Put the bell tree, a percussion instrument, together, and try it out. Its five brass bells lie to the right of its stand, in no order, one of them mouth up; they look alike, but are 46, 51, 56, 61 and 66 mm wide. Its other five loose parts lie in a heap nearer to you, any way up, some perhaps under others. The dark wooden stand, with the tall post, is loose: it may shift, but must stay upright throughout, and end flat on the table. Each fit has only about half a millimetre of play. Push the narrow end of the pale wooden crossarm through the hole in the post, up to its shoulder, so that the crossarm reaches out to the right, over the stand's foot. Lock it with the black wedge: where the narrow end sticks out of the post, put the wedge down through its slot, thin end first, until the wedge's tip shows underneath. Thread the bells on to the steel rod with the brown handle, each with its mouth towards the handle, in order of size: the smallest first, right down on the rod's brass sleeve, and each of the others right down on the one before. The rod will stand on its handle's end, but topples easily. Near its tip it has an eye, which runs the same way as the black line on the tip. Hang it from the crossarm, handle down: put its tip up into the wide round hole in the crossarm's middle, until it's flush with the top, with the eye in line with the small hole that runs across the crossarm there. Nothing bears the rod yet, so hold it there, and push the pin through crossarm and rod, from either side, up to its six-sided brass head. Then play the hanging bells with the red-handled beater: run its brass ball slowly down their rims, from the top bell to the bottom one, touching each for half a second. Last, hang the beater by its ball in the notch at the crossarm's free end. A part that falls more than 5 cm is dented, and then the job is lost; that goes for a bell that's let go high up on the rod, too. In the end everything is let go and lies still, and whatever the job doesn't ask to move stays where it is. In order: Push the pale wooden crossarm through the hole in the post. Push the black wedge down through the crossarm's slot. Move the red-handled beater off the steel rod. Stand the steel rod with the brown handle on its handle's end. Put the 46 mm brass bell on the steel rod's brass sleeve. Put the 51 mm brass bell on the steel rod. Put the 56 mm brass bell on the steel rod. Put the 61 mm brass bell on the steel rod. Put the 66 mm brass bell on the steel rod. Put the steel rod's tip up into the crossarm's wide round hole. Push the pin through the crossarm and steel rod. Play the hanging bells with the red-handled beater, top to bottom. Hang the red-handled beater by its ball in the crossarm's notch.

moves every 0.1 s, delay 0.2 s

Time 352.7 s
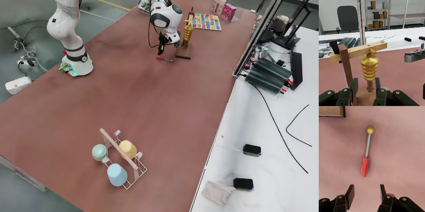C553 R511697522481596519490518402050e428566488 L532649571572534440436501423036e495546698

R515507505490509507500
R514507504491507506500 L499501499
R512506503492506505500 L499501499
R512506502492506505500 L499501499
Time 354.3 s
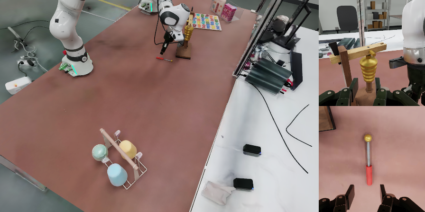C553 R516700526472596508474500403050e437574493 L532648571572535440436501423036e495546699

hold
hold
R499498499 L500498499
R499498499 L500498499
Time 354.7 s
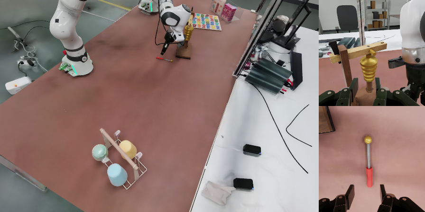C553 R517701526471595508474500404050e437576494 L532648571572535440436501423036e495546699

R499498499 L500498499
R499498499
R499498499
R499498499
R499498500
R499498500
R496505500
R494511499
R493518500
R493524500
R495525501
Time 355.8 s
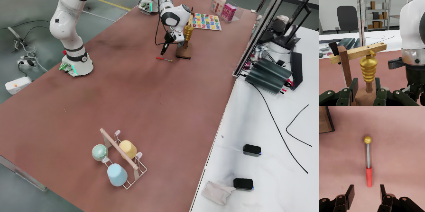C553 R516701526470595508474500404050e438576494 L532648571572534440436501423036e495546699

R497525502
R499522502
R499519502
R500517502
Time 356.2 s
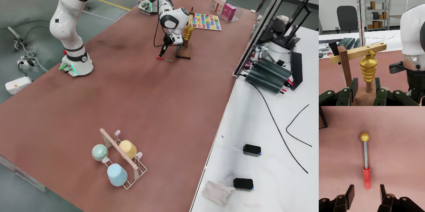C553 R514706526470595508474499404050e438577494 L532648571572534440436501423036e495546699

R500516502
R500516502
R500517502
R499517502
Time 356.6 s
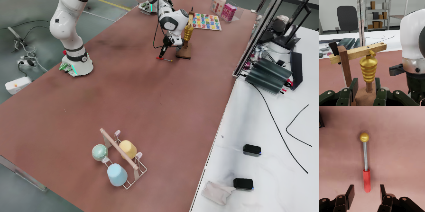C553 R514708526470595508473499404050e439578494 L532648571572534440436501423036e495546699

R499518501
R499517501
R499517501
R500515501
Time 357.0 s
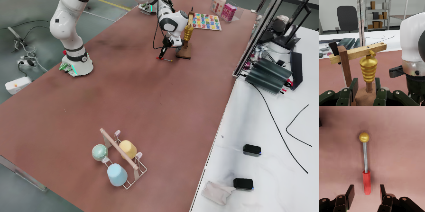C553 R513710526470595508473499404050e440578494 L532648571572534440436501423036e495546699

R500514501
R500512501
R501511501
R501510501
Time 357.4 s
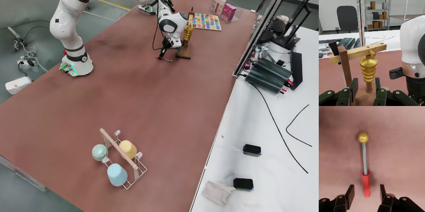C553 R513712526469595508473499404050e440579494 L532648571572534440436501423036e495546699

R501510502
R500509501
R499506501
R500503500
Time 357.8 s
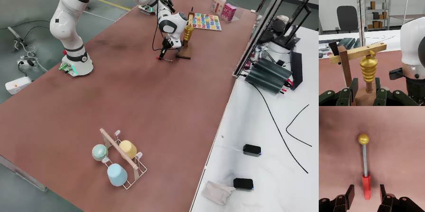C553 R513714527471595508473500404050e440579495 L532648571572534440436501423036e495546699

hold
hold
hold
R500498501
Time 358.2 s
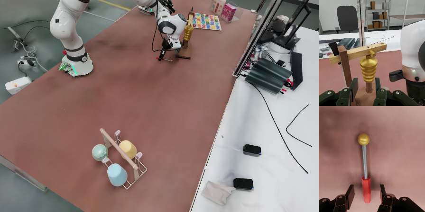C553 R513715527471595508474500403050e441580495 L532648571572534440436501423036e495546699

R500498501
R500498501
R500498501
R500498501
R500498501
R500498501500500500460
R500498501500500500460
R500498501500500500460
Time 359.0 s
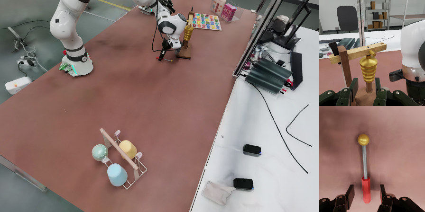C553 R513715527471595507474500403050e441580495 L532648571572534440436501423036e495546699

R500498501500500500467
R500498501500500500484
R500498501500500500485
R500498500500500500485
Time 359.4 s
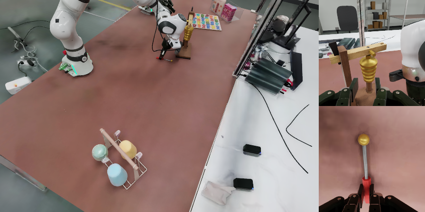C553 R513715527471595507474500403015e441580495 L532648571572534440436501423036e495546699

R500498500500500500486
hold
hold
hold
hold
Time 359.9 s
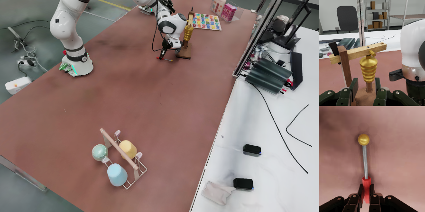C553 R514714527472596507474500403014e440579495 L532648571572534440436501423036e495546699

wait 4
R499498500
R499495500
R498489499
R498482498
R498475495502499500490
R498470492503498499490
R501472489508494496490
R503477487512491493490
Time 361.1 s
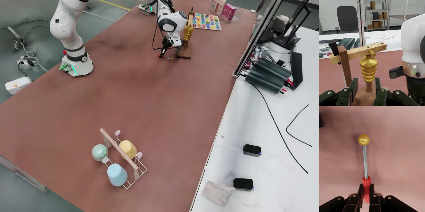C553 R514709526472596507476500403014e438577494 L532648571572534440436501423036e495546699

R504482486515489491490
R506486487517489490490
R507487489517488489490
R508487490517488489490
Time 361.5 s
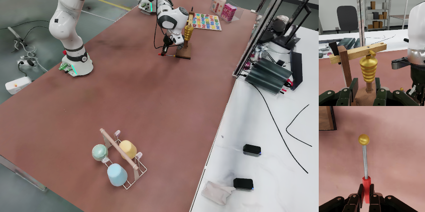C553 R517702522478596515488513402014e435573490 L532648571572534440436501423036e495546699

R510487492517488488490
R510486493517488487490
R511486493516488486490
R511485493516489486490
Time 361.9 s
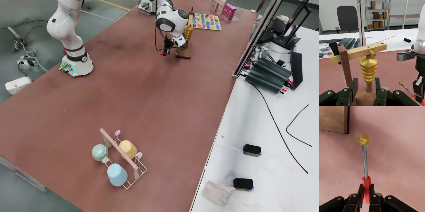C553 R521698519485595528504529404014e433570484 L532648571572534440436501423036e495546699

R511485493515489486490
R512485493515489485490
R513485494514489484490
R513485494514489484490
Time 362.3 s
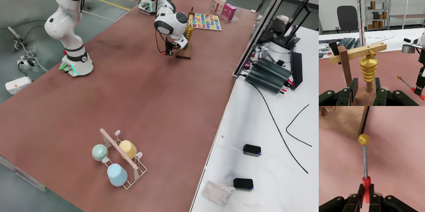C553 R525694516493591541521542412014e431569479 L532648571572534440436501423036e495546699

R513485494514490483490
R514484495514490483490
R515484494513490483490
R515485494512491483490
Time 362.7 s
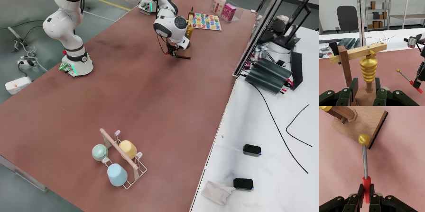C553 R529690514501585553540548422014e430568474 L532648571572534440436501423036e495546699

R517485495512491482490
R518486496513491482490
R519487496513492481490
R519488497513492481490
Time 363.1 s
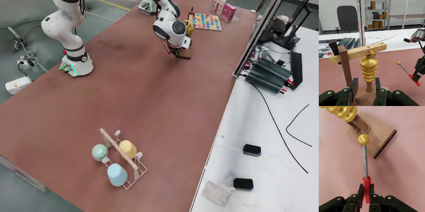C553 R533684511508578562557548433014e428568469 L532648571572534440436501423036e495546699

R520489497513492481490
R522489497513493481490
R524488498514493481490
R526487498514493480490e507520467
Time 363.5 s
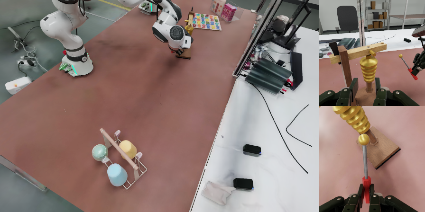C553 R536680510515569570572541444014e428569464 L532648571572534440436501423036e495546699

R528485499514494480490
R530483499515494479490
R531482499515495479490
R531482499515495479490
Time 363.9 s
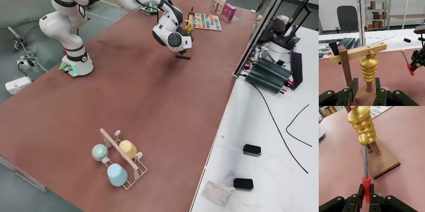C553 R541677509521559578584530454014e428572458 L532648571572534440436501423036e495546699

R531481499515495478490
R531480499515496478490
R530481501514497480490
R529481503513497481490
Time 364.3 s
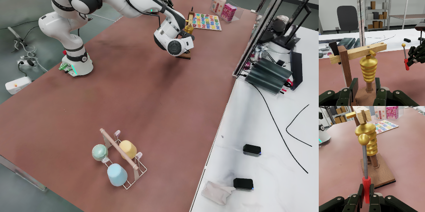C553 R546673509526547584592515463014e429576453 L532648571572534440436501423036e495546699

R527482510512498485490
R525482516511499488490
R522484522509501492490
R520486526508502495490
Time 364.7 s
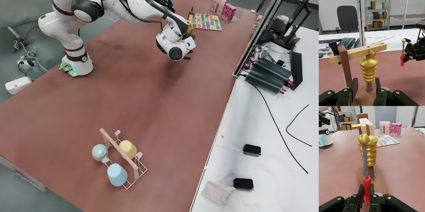C553 R551670511528537589595503469014e431580449 L532648571572534440436501423036e495546699

R517490519506502497490
R518493518505503498490
R518495516504504498490
R519495515504504498490
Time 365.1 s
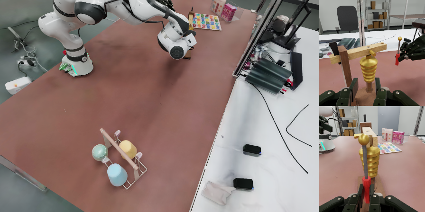C553 R552667519527533590596501471014e433582449 L532648571572534440436501423036e495546699

R518496513504504498490
R517497511504504499490
R517498509504505499490
R517498508504505499490
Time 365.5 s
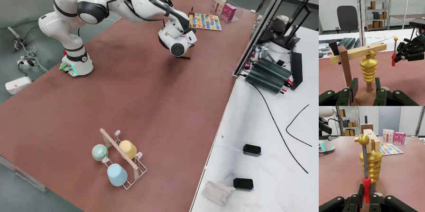C553 R553666524527533590596500472014e434582451 L532648571572534440436501423036e495546699

R517498508504505499490
R517498508504504499490
R516498505504504499490
R516498502504504499490
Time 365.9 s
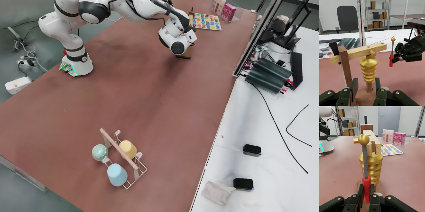C553 R553666526527533590596500471014e434582452 L532648571572534440436501423036e495546699

R516498500504505499490
R516497499504505499490
R516497499504504499490
R515497499504504499490
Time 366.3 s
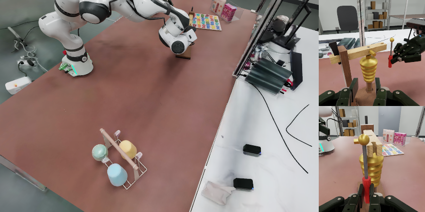C553 R553666527527533590596500471014e435582452 L532648571572534440436501423036e495546699

R513498499504503499490
R509499499503502499490
R505500499
R502499499
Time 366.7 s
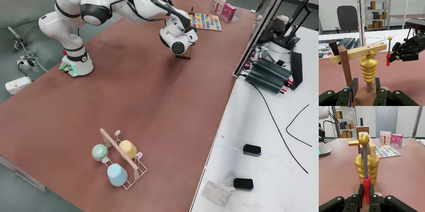C553 R557666527530531590595501468014e436584451 L532648571572534440436501423036e495546699

R499498499
R498497499
R497498499
R497499499
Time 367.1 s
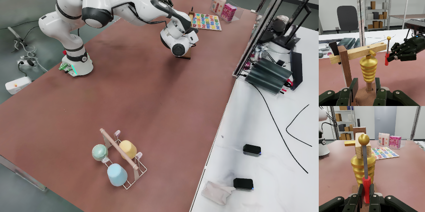C553 R558666527531529591595500468014e436586451 L532648571572534440436501423036e495546699

R496500499
R496500499
R496500500
R496500500
R497502502
R497503504
R497503506
R498503507
R499503507
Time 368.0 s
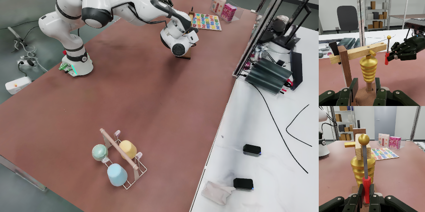C553 R558665527531529591595500468014e436586450 L532648571572534440436501423036e495546699

R500504507
R500504507
R500504507
R500505507
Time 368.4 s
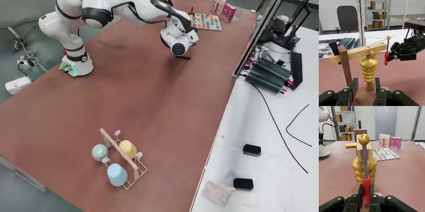C553 R558665528530529591595500468014e436586451 L532648571572534440436501423036e495546699

R501505506
R501505505
R501504505
R501504504
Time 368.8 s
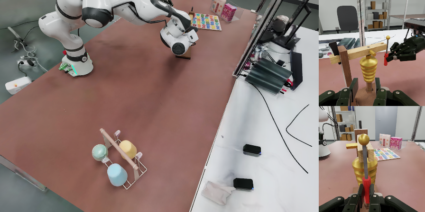C553 R558665529530529591595500468014e437585451 L532648571572534440436501423036e495546699

R501504504
R501504504
R501503503
R501503501
R500502499
R500502497
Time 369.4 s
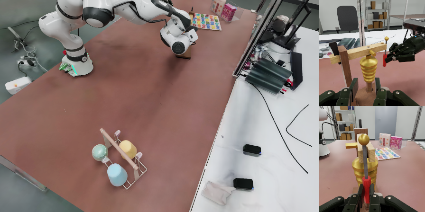C553 R558666531530530591595500468014e437586452 L532648571572534440436501423036e495546699

R501500498
hold
hold
hold
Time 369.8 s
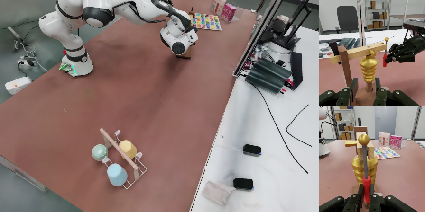C553 R558667530531530590595500468014e437586452 L532648571572534440436501423036e495546699

hold
hold
hold
hold
R501498500
R501498500
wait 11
